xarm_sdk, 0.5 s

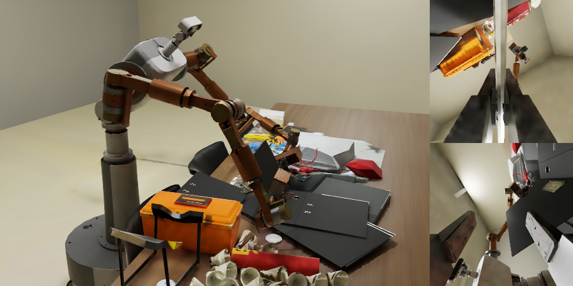R 815 -295 240, 3 100 0, -30 1 -95, 48. L 750 52 137, -3 -100 -1, 87 -4 49, 2. Base. Camera 1024 -1719 902, -28 90 -34, 95 30 0
right.set_servo_cartesian([815.0, -294.7, 240.2, -89.9, 17.5, -1.7])
right.set_gripper_position(483)
left.set_servo_cartesian([750.3, 52.3, 136.7, 91.3, 60.4, -0.8])
left.set_gripper_position(21)
base.move(0.0, 0.0, 0.0)

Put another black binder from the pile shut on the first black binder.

right.set_servo_cartesian([815.2, -294.8, 240.1, -89.9, 17.5, -1.7])
left.set_servo_cartesian([727.5, 54.7, 142.4, 90.8, 45.6, -1.2])
left.set_gripper_position(0)
